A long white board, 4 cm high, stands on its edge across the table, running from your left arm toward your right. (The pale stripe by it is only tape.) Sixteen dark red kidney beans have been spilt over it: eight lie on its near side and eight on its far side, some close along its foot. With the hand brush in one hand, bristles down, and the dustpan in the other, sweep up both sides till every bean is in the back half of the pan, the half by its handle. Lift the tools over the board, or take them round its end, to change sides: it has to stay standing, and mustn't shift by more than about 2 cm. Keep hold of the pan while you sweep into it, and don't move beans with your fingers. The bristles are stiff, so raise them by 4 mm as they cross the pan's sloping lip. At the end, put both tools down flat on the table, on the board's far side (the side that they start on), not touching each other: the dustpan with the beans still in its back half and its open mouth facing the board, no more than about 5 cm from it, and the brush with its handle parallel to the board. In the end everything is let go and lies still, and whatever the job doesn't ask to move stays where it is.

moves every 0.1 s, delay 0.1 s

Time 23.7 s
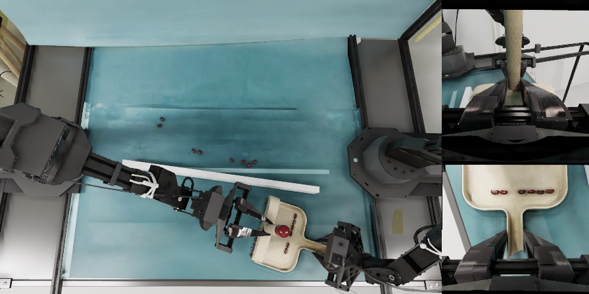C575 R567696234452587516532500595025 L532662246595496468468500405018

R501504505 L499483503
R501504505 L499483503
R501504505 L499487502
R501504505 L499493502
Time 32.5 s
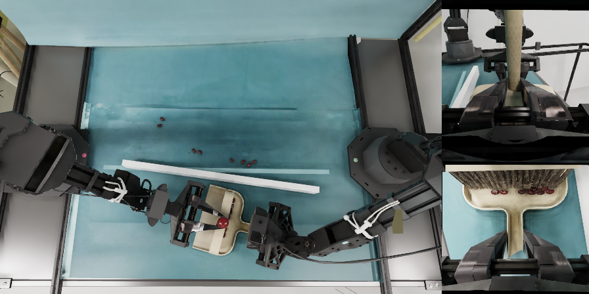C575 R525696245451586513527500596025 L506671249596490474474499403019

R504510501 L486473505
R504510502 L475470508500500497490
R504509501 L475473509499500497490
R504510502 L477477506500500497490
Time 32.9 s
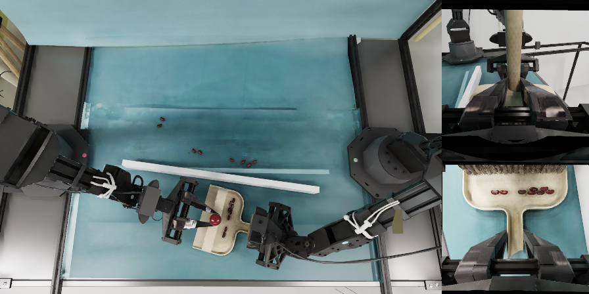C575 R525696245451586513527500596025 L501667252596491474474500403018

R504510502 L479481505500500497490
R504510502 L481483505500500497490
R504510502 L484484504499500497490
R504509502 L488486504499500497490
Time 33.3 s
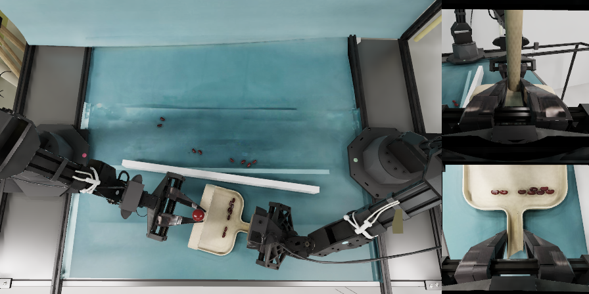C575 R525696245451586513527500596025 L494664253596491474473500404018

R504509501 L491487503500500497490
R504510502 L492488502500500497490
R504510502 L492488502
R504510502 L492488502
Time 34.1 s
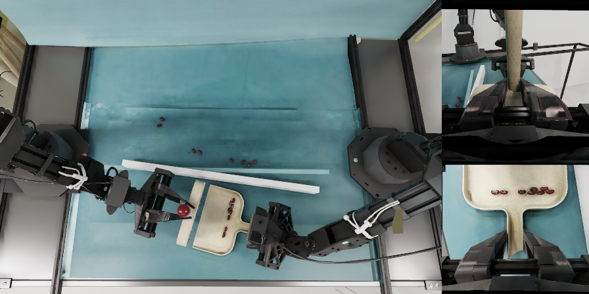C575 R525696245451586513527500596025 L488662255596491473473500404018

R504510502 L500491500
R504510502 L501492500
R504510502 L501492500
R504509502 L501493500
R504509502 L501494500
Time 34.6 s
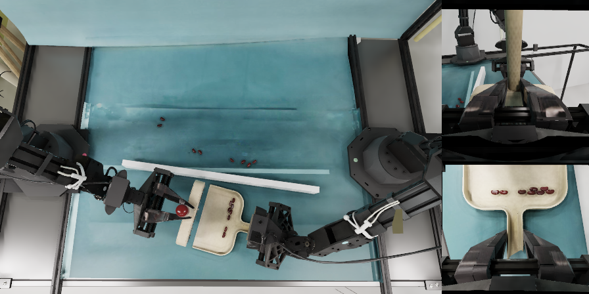C575 R525696245451586513527500596025 L488661255596490474473500404018

R504510502 L501497500
R504510502
R504510502
R504509502
R507499498501500499490 L500494503
R511488494501499501490 L501489505
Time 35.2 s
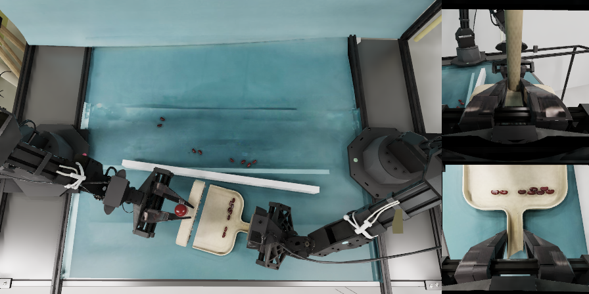C575 R525696245451586513527500596025 L488660255596489474473500404018

R519477495502496503490 L501489512
R523465495501493506490 L502492519
R516464496500493508490 L501496519
R515467507499493507490 L502499521
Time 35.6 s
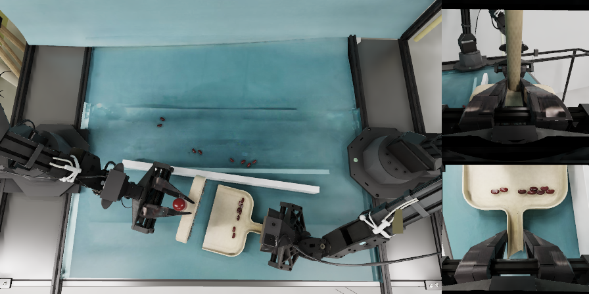C575 R533692245449585514524498597025 L488655258596487473473501404018

R518471518500493505490 L502500522
R520470523499492504490 L503501526499499503490
R518474528499493503490 L504501527
R516479533499495503490 L504503525
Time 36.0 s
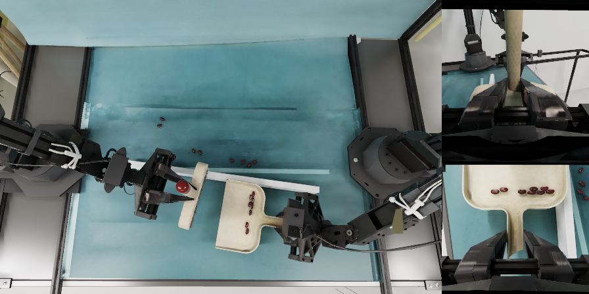C575 R540683251445583510516499599025 L490653266596487474474501403018

R516482535499495502490 L504504525
R510486523499496502490 L503504519
R509490524499497502490 L503503519
R511491528499496502490 L505503520
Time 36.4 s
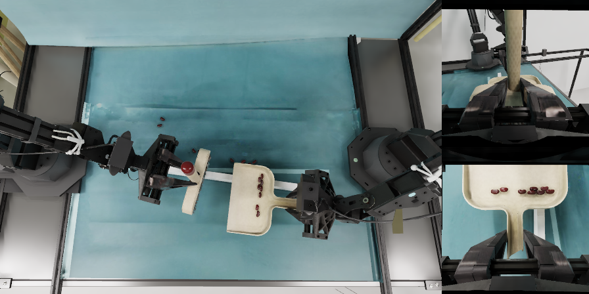C575 R546679262444583507511499599025 L491653273596488474474500403018

R513490535499496502490 L507502525
R508492526499498502490 L506501519
R509494525499498502490 L507502521
R512496528499496502490 L509502523
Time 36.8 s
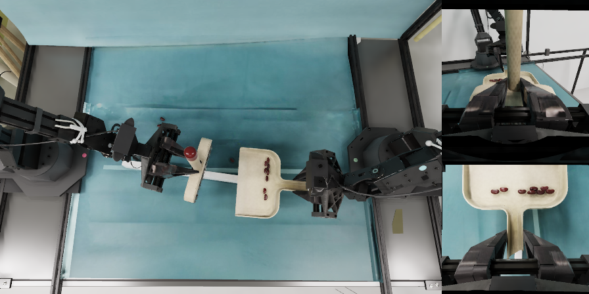C575 R551677273444583504508500600025 L492653280596488474474500403018

R511495530499497502490 L510503526
R511497531499499502490 L511505532
R511498529498498502490 L512507535
R511499528498498502490 L512509539
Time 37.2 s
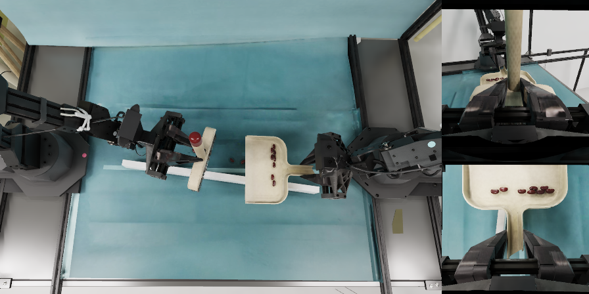C575 R556677283443582502501499600025 L494653288596488473473501404018

R510500528497500502490 L512510538499499502490
R510502524497500502490 L511514533
R509502523497500502490 L509516529
R510504523 L507519523
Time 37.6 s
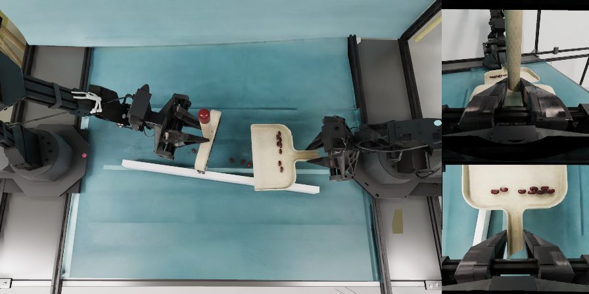C575 R561678293443582499497499600025 L498655299596489474474500403018

R511505523498500501490 L506521518
R513508523498499501490 L505521511
R516511524498499501490 L504520507
R519517523497499500490 L503519505
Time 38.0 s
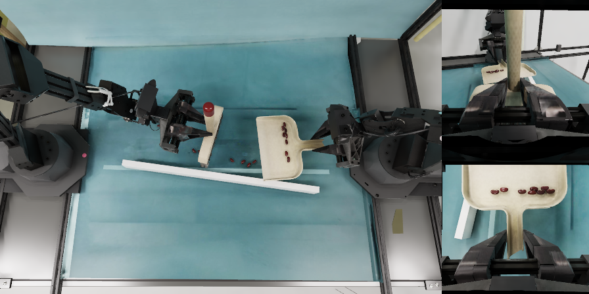C575 R566680301442582497492498600025 L499661304596490474474499404018

R521522520497498498490 L502516505
R515517512497499498490 L501512505
R512517506497499497490 L501510505
R511518501498498497490 L501509504
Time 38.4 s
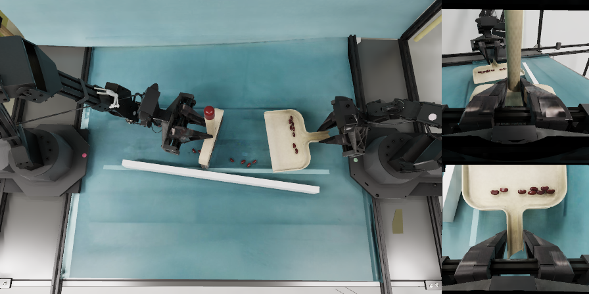C575 R573687308444583495489499599025 L499665304596490473473499404018

R511518501498499496490 L502508505
R506516502499501497490 L502509505
R503515501 L502509504
R501513500500500498490 L501508504
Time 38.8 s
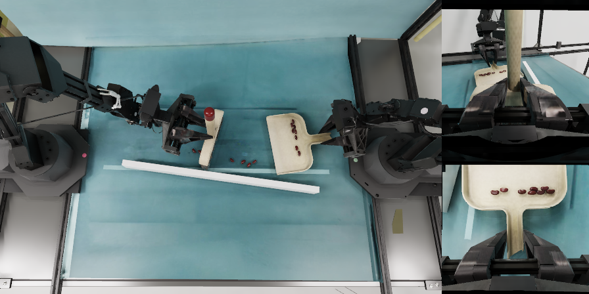C575 R576693308447585493487500599025 L499667304596490473473499404018

R501510499 L501508504
R502509498 L501508504
R503508497 L501508504
R503506496499500499490 L501508504
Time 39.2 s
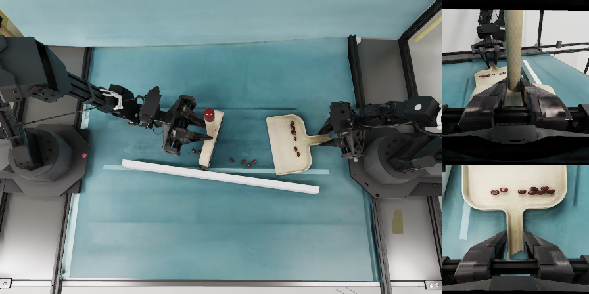C575 R576696309448585494488499599025 L499669304596490473473499404018

R506507496499499497490 L501508504
R507507494498498497490 L501507504
R506507495498498497490 L501506504
R506507494498498497490 L501504504
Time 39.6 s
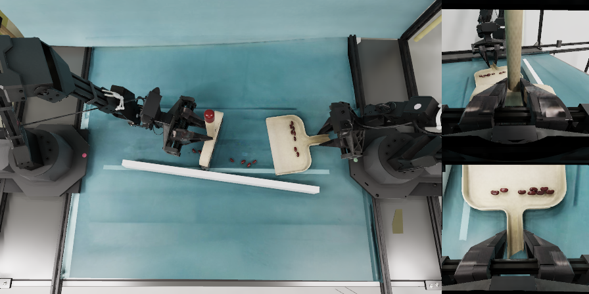C575 R576696308448585494488499599025 L499670304596490473473499404018

R506506494499498497490 L502504504
R506506494498498497490 L501504504
R506507495498498497490 L501504504
R506507495499499497490 L501503504
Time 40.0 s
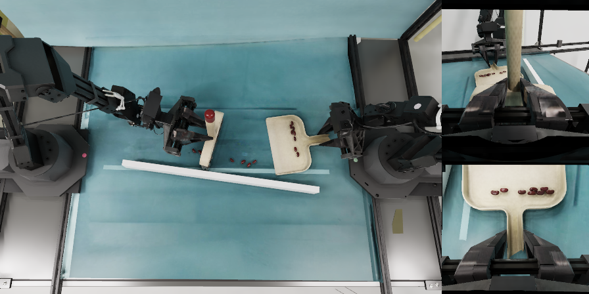C575 R576696308448585494488499599025 L500671304596490474474499404018

R506506494499498497490 L500502502
R506506494498499497490 L500501502
R507507494498498497490
R507507495499498497490
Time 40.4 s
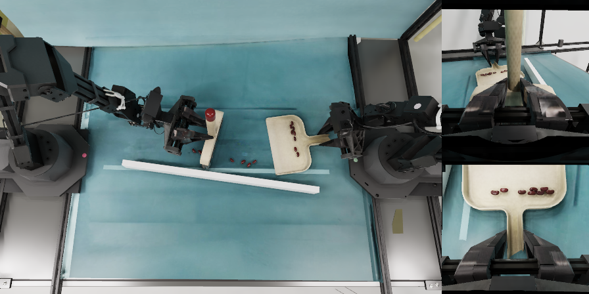C575 R576696308448585494488499599025 L500671305596490475474499403018

R506507494498498497490
R506507494498499497490
R506507494498499497490
R506507494498498497490 L505502498
R507507495498499497490 L511504496
R507507495498499497490 L518503494501499501490
R506507494498499497490 L522502491501498501490
R506506495499499497490 L528502488500496500490
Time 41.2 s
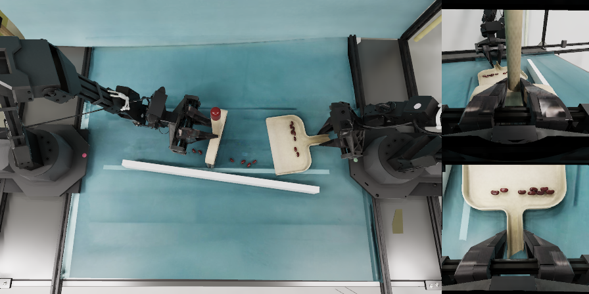C575 R576696308448585494488499599025 L504671306597490477476499403018

R506507494498498497490 L533501488500493498490
R507507495498499497490 L535502488500490497490
R506506494498499497490 L536502488499487497490
R506507494499499497490 L532503491499485497490
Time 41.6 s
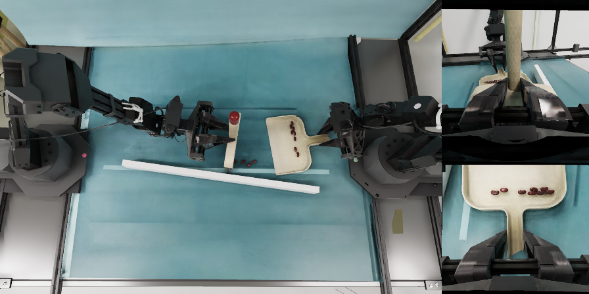C575 R576696308448585494488499599025 L515671303598486487487500401019

R506507494499498497490 L529502493499485498490
R507507494498499497490 L526502495500485498490
R507507495498499497490 L524503497500484498490
R506506495499499497490 L525503498500489498490
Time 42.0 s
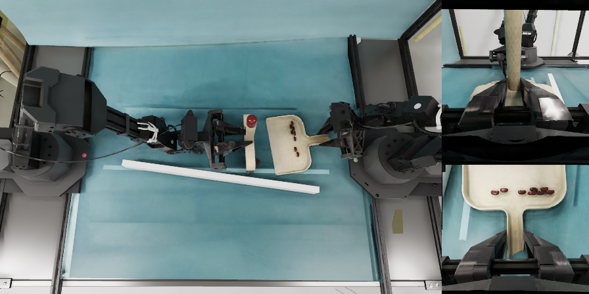C575 R576696308447585494488499599025 L525671303598482506506500400019

R506506495499498497490 L526503499500495499490
R506506494498498497490 L525502501
R507507495499499497490 L522502502
R506506495499498497490 L520501503
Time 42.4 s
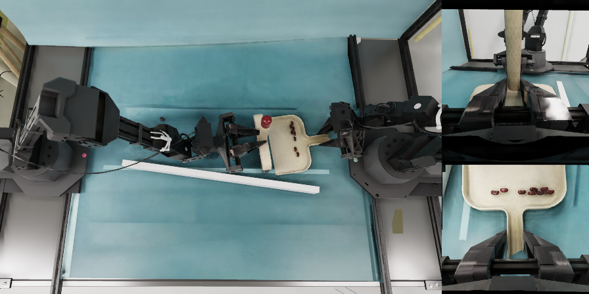C575 R576696308447585494488499599025 L533671303597480513513499401019

R506506494498498497490 L518501503500499501490
R506507495498498497490 L517498503
R506506495499498497490 L517497502
R507507494498499497490 L518497502
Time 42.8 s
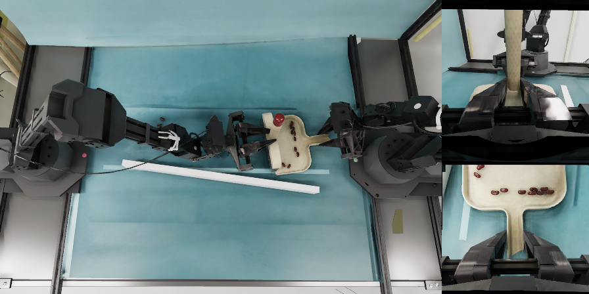C575 R576696308447585494488499599025 L540671304597480514514499401019

R506506495498499497490 L520498502
R506506495498499497490 L522499503500500502490
R506506495499498497490 L524499503500501503490
R507507494499498497490 L526499504500501504490
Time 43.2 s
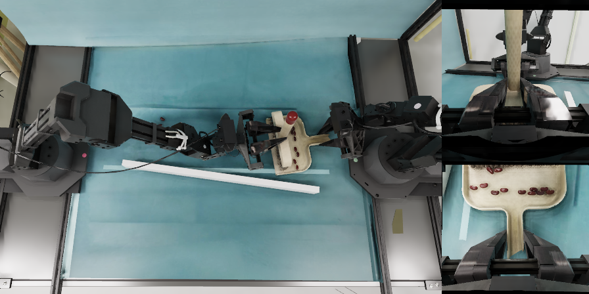C575 R576696308447585494488499599025 L546670305597481514514499401019

R506507494498498497490 L527498504500500504490
R506507494498499497490 L527497503
R506506494498499497490 L526497502500500502490
R506506494498499497490 L517495501
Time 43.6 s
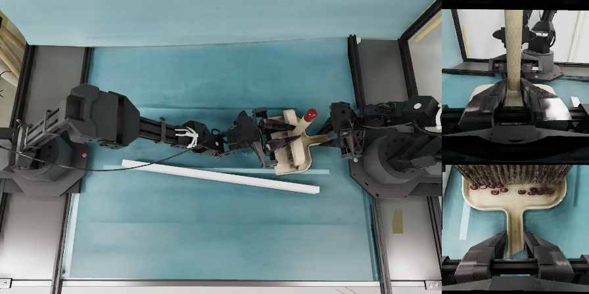C575 R576696308447585494488499599025 L555670306598485514514499401019

R506506495498499497490 L508494500
R506506495499499497490 L500485498501501499490
R506506495499499497490 L496475497
R506507494498498497490 L483470494
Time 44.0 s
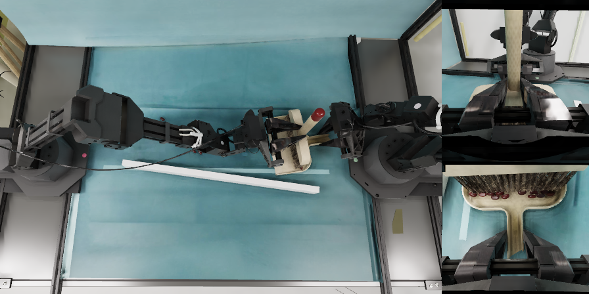C575 R576696308447585494488499599025 L558670306598487514514499401019

R506506495498499497490 L472466491
R506506495498499497490 L473465490501501496490
R506507494498498497490 L475468491501502496490
R506507494498498497490 L477474490500502497490
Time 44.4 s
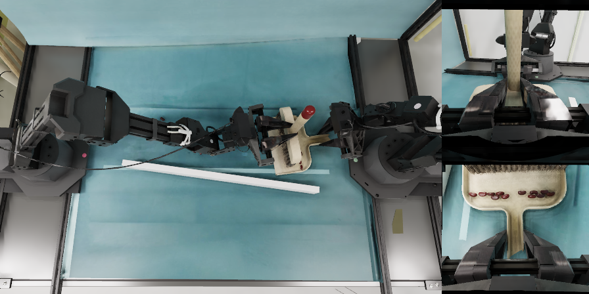C575 R576696308447585494488499599025 L550666306598488515515500401019

R506506495498499497490 L479477490500502497490
R506506495498499497490 L482478490500502497490
R506506495499498497490 L485480491500501497490
R506506495499498497490 L488481492500501497490
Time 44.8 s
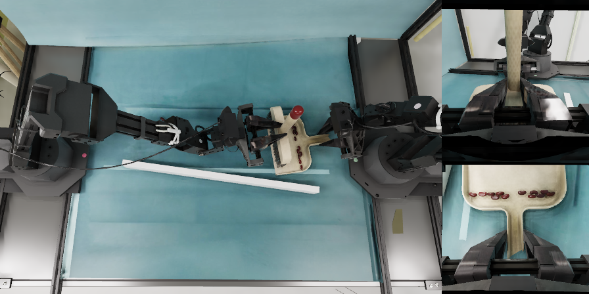C575 R576696308447585494488499599025 L544664306598488515515501401019

R506507494498498497490 L489481492500502497490
R506507495498499497490 L490481492500502497490
R506506495498499497490 L490482492500502497490
R506506495498499497490 L490482493500501497490
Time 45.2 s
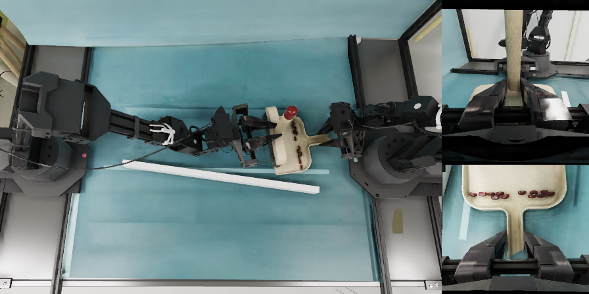C575 R576696308447585494488499599025 L540663305598488514515501401019

R506506495499498497490 L493484493500501497490
R506506495499498497490 L496484493499501497490
R506506495499498497490 L498485493499502497490
R506506495499499497490 L498485494500502497490
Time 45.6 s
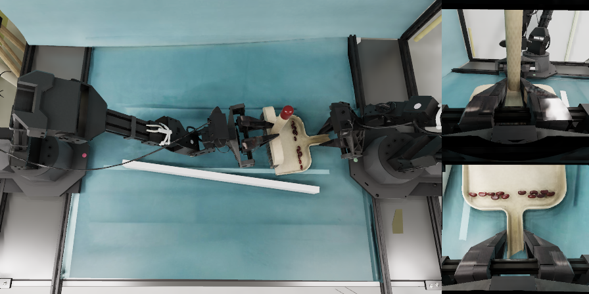C575 R576696308447585494488499599025 L539662305598488515515500401019

R506506495499499497490 L498485494500502497490
R506506495498499497490 L498485495
R506506495498499497490 L499488495
R506506495498499497490 L500493495
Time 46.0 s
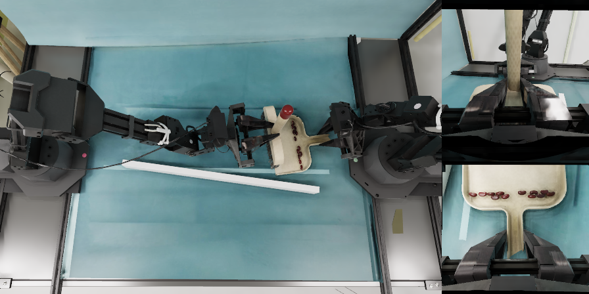C575 R576696308447585494488499599025 L538660304598486514514500401019

R506506494498499497490 L500498498
R506506494498499497490 L499499499
R506506494498498497490 L500500501
R506506495498499497490
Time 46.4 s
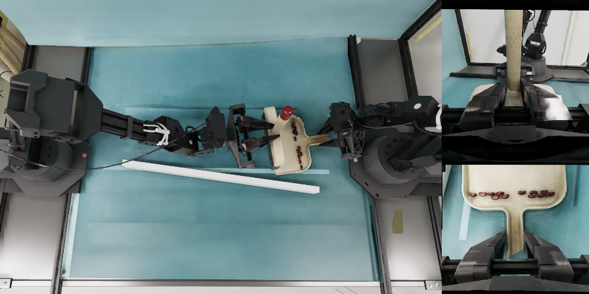C575 R576696308447585494488499599025 L538659303598485513513500401018

R506506495498499497490
R506506495498499497490
R506506494498499497490
R506506494498498497490
R506506494498498497490
R506506494498499497490
R503500495498499498490 L491492501
R499493496498499500490 L482484502500501501490
R491489499498500503490 L471481505500503501490
R482486503499501505490 L464485507500505501490
R476485508500502506490 L460490512500505502490
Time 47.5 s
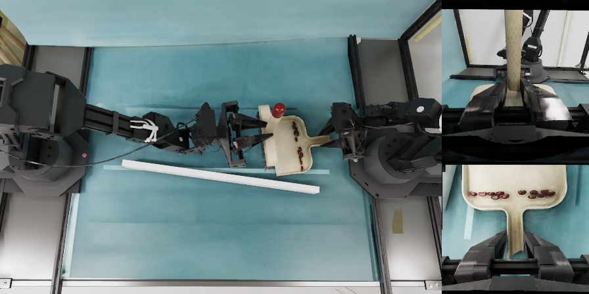C575 R576694307447585493489502599025 L532653302598485510510500400018

R481488508501501505490 L472495510500503502490
R479488509501502503490 L472497509500503502490
R474487510501503502490 L467500508500504502490
R469486511 L461499509500505502490
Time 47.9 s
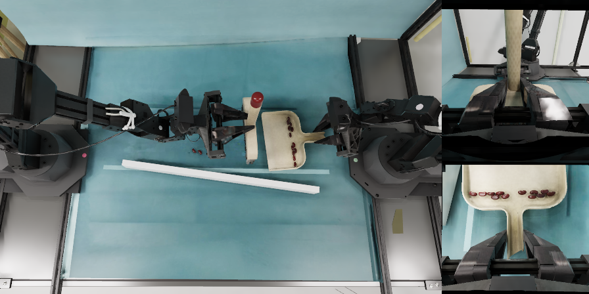C575 R570691309444582495493502600025 L521650305599486504504500400018

R476489509 L470500510500503501490
R475490508501501501490 L469503510500502502490
R472490507501502501490 L465505508500503502490
R467488506502502501490 L460505508500503502490
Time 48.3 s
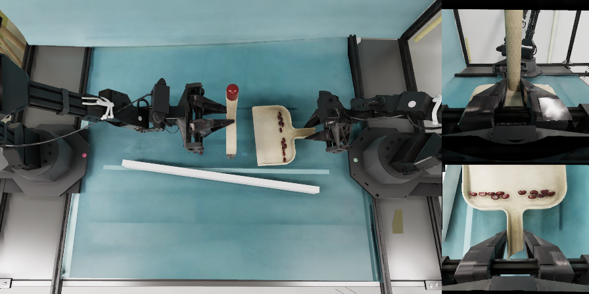C575 R562688311443582496495502600025 L509648308599486500500500400018

R474490505 L470506510
R473492502502501501490 L470508508500502503490
R470493501501502501490 L465510506499503503490
R465492498502502502490 L459510508499503503490
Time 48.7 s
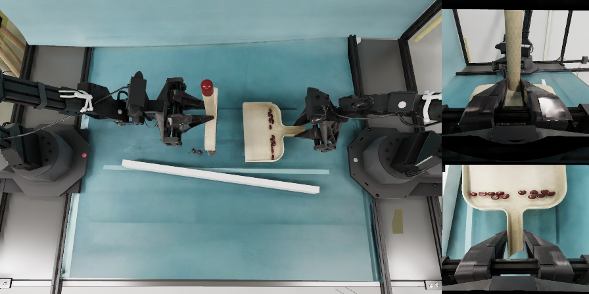C575 R554686312443582498499502600025 L498647310599487496496501400018

R472493499 L469510508
R474496498502501502490 L469512507499501503490
R472499498502502501490 L465514505499502503490
R469500496502502501490 L459515507499502503490
